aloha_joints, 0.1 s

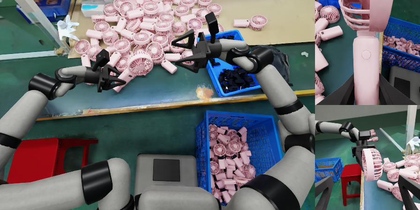R joints -57 51 -32 -104 78 22 -62, 460 -1 308, -11 99 -2, 99 10 -12, 88. L joints -19 111 1 -125 84 11 -64, 428 201 191, 18 -84 -51, -96 -27 10, 28. Camera 124 47 678, 38 2 -93, 3 -100 -2
[-0.331, 1.931, 0.012, -2.174, 1.460, 0.196, -1.114, 0.31, -0.996, 0.883, -0.553, -1.815, 1.355, 0.378, -1.083, 0.98]

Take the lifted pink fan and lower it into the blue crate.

[-0.213, 1.688, 0.289, -2.186, 1.459, 0.369, -1.137, 0.00, -0.996, 0.883, -0.553, -1.815, 1.355, 0.378, -1.083, 1.00]
